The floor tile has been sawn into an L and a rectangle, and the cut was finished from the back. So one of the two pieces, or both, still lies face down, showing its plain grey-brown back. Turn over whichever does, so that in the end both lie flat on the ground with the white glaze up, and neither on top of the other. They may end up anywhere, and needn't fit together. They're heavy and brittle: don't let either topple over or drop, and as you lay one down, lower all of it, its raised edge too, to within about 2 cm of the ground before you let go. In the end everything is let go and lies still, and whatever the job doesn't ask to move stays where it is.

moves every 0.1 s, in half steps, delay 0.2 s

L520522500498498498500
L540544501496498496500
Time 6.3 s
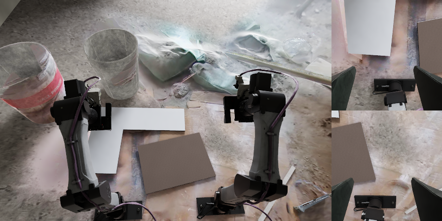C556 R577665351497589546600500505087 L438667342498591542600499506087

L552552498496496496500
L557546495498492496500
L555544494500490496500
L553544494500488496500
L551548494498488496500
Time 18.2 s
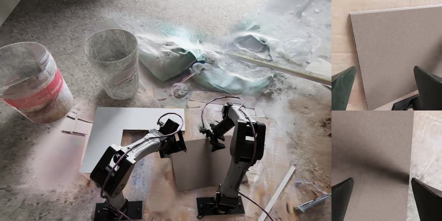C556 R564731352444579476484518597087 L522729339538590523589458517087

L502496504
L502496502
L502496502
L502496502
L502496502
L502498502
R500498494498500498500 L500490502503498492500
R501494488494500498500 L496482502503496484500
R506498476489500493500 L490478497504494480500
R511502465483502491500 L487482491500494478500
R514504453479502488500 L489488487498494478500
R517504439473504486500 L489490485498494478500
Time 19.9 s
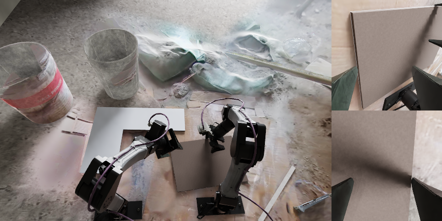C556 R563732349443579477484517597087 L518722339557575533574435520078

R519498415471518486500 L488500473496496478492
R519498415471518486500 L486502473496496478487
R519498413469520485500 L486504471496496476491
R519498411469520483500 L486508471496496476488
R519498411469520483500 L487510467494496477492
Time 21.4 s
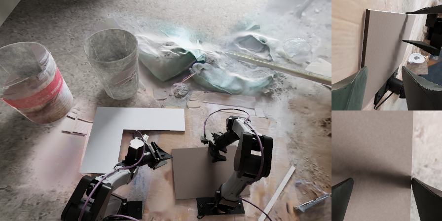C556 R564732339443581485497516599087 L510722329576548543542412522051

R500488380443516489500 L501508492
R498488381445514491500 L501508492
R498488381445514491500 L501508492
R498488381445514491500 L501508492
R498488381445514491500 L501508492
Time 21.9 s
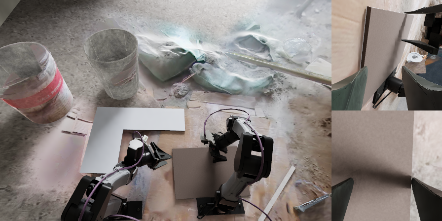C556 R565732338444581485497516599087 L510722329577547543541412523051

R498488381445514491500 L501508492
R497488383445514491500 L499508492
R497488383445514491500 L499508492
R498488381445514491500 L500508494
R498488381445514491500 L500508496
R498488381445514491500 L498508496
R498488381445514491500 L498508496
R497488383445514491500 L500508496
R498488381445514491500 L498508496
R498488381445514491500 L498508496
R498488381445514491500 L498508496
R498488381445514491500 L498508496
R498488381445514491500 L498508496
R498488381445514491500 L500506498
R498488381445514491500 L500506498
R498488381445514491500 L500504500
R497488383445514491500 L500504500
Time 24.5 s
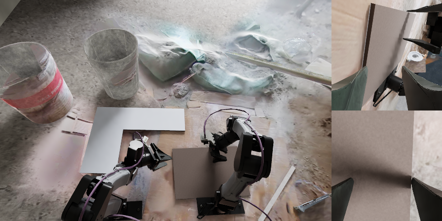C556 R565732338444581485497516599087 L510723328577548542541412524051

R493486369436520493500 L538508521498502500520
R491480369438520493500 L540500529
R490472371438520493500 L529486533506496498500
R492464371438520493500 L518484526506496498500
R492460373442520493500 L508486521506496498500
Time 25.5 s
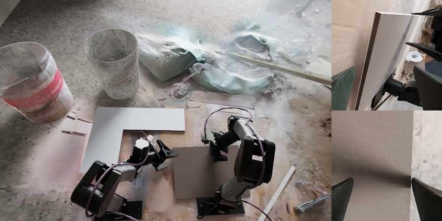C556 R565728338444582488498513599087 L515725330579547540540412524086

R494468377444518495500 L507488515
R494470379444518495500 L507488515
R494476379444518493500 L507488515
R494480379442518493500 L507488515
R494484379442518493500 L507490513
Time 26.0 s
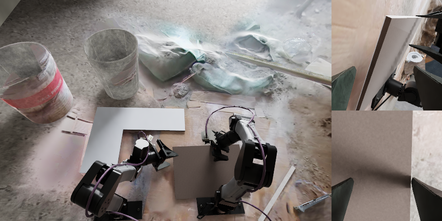C556 R565725338443582491499510599087 L516725331579547540540412524086

R494484379440518495500 L505492508
R494484379440518495500 L502496504
R494484381440518495500 L502496504
R494486379440518493500 L502496504
R494486379440518493500 L502496504
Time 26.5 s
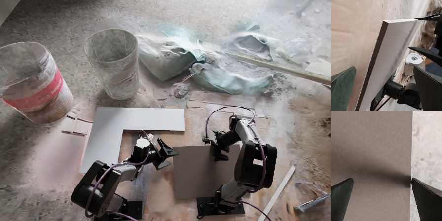C556 R565724338443582491499510599087 L516724332578547542541412523086

R494486379440518493500 L502496502
R494486379440518495500 L502496502
R494486379440518495500 L502496502
R494486379440518493500 L502496502
R494486379440518493500 L502496502
R494486379440518493500
R494486379440518495500
R494486379440518495500
R494486381440518493500 L510500503500500498500
R494486379440518493500 L520504504502500496500
R494486379440518493500 L527504510502500494500
R494486379440518495500 L527510512
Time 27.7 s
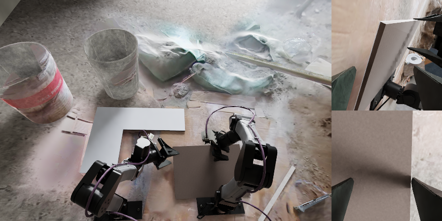C556 R565724338443582491499510599087 L517723333579545542540411522086

R494486379440518495500 L525508514498498496500
R494486379440518493500 L523504516503498492500
R494486379440518493500 L521506516501498492500
R494486379440518493500 L521508512498498494500
R494486379440518495500 L521506512500498494500
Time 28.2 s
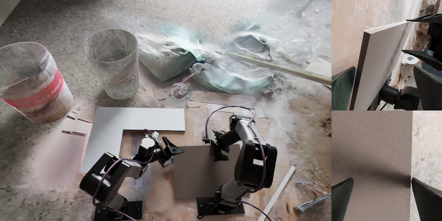C556 R565724338443582491499510599087 L524723335581540543535408518086

R494486379440518495500 L521504512500498494500
R494486379440518493500 L521502514
R494486379440518493500 L521500514500500496500
R494486379440518493500 L523498514
R494486381440518495500 L523496512502500494500
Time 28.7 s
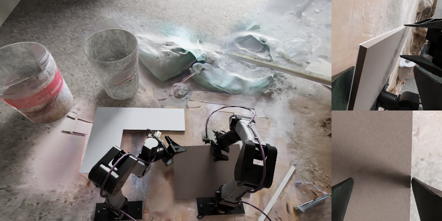C556 R565724338443582491499510599087 L527725337581538544533408519087

R494486379440518495500 L521490512502500494500
R494486381440518495500 L521484512502500494500
R495492385442516493500 L517468509505500490490
R497496393444516493500 L515450507507502487490
R498504400448516494500 L514436505507502483479
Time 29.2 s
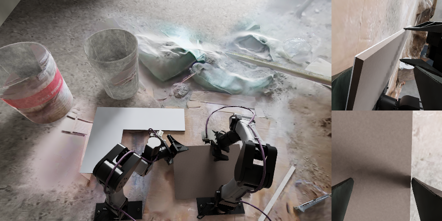C556 R565724338443582491499510599087 L530725339581538545533407519086

R497510409450514494500 L516418505510504479483
R499516420454512496500 L518414505512504477489
R500522432458512497500 L520408506514506473500
R502526450466510497500 L520406504514506473500
R501524468476508498500 L520406504514508473500
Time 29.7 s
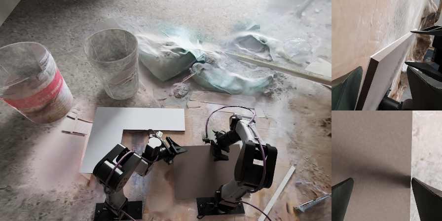C556 R565725338443582491499511599087 L529728339578542545536409522067

R499506482486506501500 L520408504514508473507
R496486502498506502500 L520416502512508475500
R497454514510506503500 L518420501512508477500
R496426522520506502500 L518420503512508477500
R497406532530506502500 L518420503512508477500
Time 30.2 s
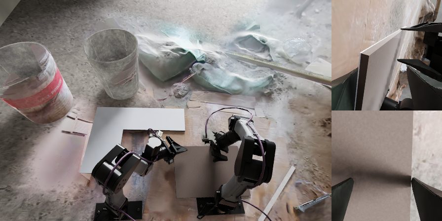C556 R565728338442581489499513599087 L529726339579541546535409521066

R505402537536508499500 L531414509516508475490
R508410529532512499500 L543406514520510474490
R510418519528516498500 L549404518524514476472
R515420515528518498500 L553406518526518478476
R517420513526520498500 L553412518526522482469
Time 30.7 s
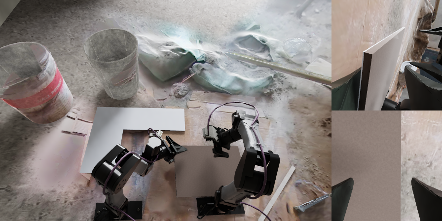C556 R564715341441581502501498600087 L530725341579539547534408518049

R517420513526520500500 L547424512523524486481
R515424513526520500500 L546432506521526490470
R513428511526520500500 L544432502519526490479
R511442509520516500500 L538438497513522487484
R509446507518516499500 L529450490507518489485
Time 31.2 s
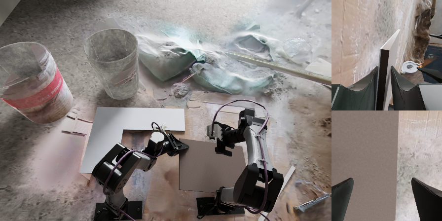C556 R566705342442579517509485599087 L534720345581535547536407508016

R509450507516516499500 L527454488505518490486
R509450507518516499500 L527454488505516490487
R511454509516514499500 L523456486505516490490
R509458507516514499500 L523458486503516490490
R509458507516514499500 L523456486505516490490
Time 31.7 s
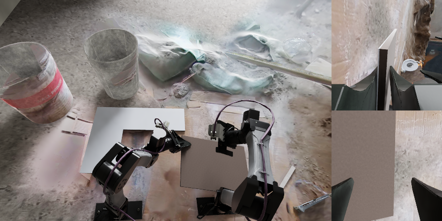C556 R566699342443578527515477596087 L536717347583534545536407504014

R510456505518514499500 L521458484503514490490
R508460503516514499500 L521458484503514490490
R508468503512512501500 L521458484503514490490
R506478500506510500500 L520458482503514490490
R506482498504508502500 L520460482503514490490
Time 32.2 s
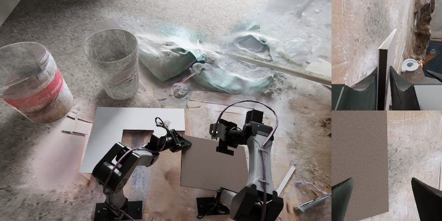C556 R567695343445576535518470594087 L537717348583534544537407503014

R506484498504508500500 L520460482503514490490
R506484500504508500500 L520460482503514490490
R506484500504508500500 L518460481503514490490
R506484498504508500500 L518462481503514490490
R506484500504508500500 L518462479503514488490
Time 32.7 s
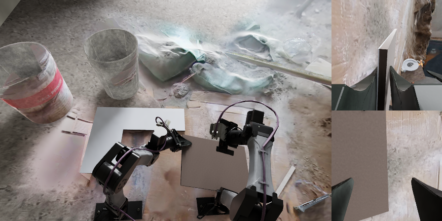C556 R567695343445575536519470593087 L537717348583534544537407503014

R506484500504508500500 L518462479503514488490
R506484498504506500500 L518462479503514490490
R506484500504506500500 L518462479503514490490
R506484500504506500500 L518462479503514490490
R506484500504506500500 L518462479503514490490
R506484500504506500500 L518462479503514490490
R506484500504506500500 L518462479503514488490
R506484500504506500500 L518462479503514488490
R504484500504506498500 L518462481503512490490
R502484500504504498500 L518462481503512490490
R502488500 L518462481503512490490
R504490502 L518462481503512490490
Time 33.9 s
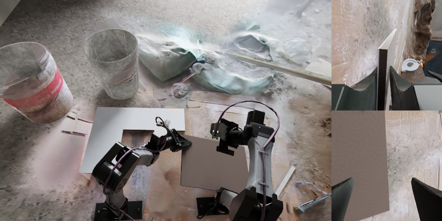C556 R567694342445575537521469593087 L537717348583534544537407503014

R504492502 L518462481503512490490
R504492502 L518462481503512490490
R502492502 L518462481503512490490
R502492502 L516466481503512490490
R502492502 L515472483503512490490
R502492502 L511482485501510492489
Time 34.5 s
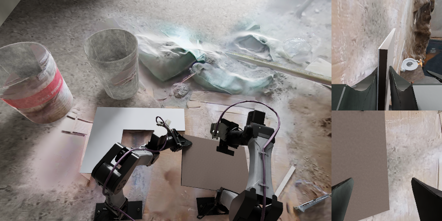C556 R567694342445575538521469593087 L538715348584534544536407502012

R502492502 L509490487498508496491
R502492502 L507492489498508496491
R504492502 L507492489498508496491
R504494504 L507492489498508496491
R502496502 L507492489498508496491
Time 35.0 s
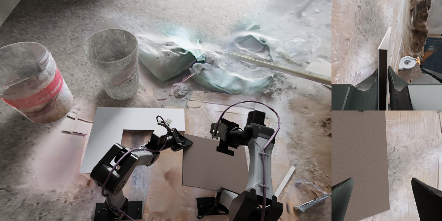C556 R567693342445575538522468592087 L538713347585532543535406501010

L507492489498508496491
L507492489498508496491
L507492489498506496491
L507494489498506496491
L507494489498506496491
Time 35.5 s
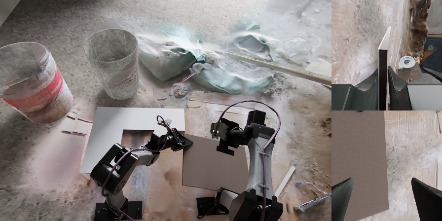C556 R567693343446574539522468592087 L538713347585531542534406500010

L507494489498506496491
L507494489498506496491
L507494489498506496491
R502490500506504500500 L506492504498506498491
R502482500512508499500 L504488520498506500491
R500476498518512499500 L505486541500506500491
R498480496518514501500 L499488556500504502491
R495494490512516505500 L494490574
R491504487507516507500 L489488589504496504491
R489508489507514509500 L484486601506492504491
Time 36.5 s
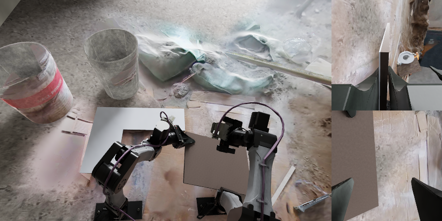C556 R568685344451568554526452584087 L542710349588533534535406500010

R487510489507514507500 L479484613506488504491
R485516489505514506500 L476484620508484505491
R481518488505514506500 L471482630508480505491
R483522491505516506500 L467480638508476505491
R483526491503516506500 L464478646509472507491
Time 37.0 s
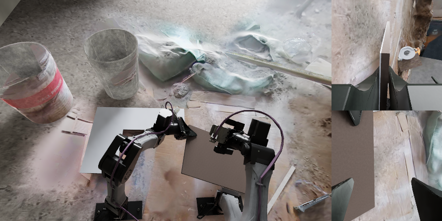C556 R566680344455559567533441574087 L544709357590536525537407498010

R483530491503518506500 L459478653509470507491
R483532493504518504500 L455476657509468507491
R493536493496516504500 L453480639509464507491
R494538496496518504500 L448478640509462507491
R490534499502520502500 L450476646509464509491
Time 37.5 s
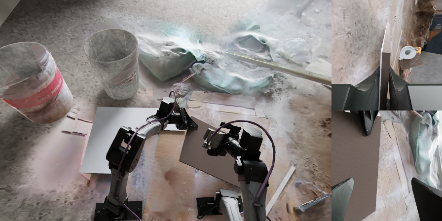C556 R561678342458548577538432563087 L546707369591538519539408495010

R494538498498516502500 L451480634509464507491
R496538498500520500500 L447480638509462507491
R490536501504520498500 L442480642507462509491
R482540499506522498500 L445476652507464509491
R500538502500524498500 L441482636507462507491
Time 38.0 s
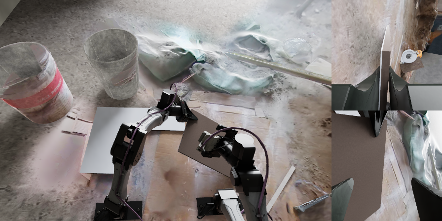C556 R555678341461539583541427554087 L547705379590539518541409493010

R504540504502528498500 L437482635507462507491
R494538505506528497500 L438484615505462506491
R482542501510528497500 L441484604505462506491
R488542503510532495500 L440488591503462506491
R498542504508534495500 L441488587503464506491
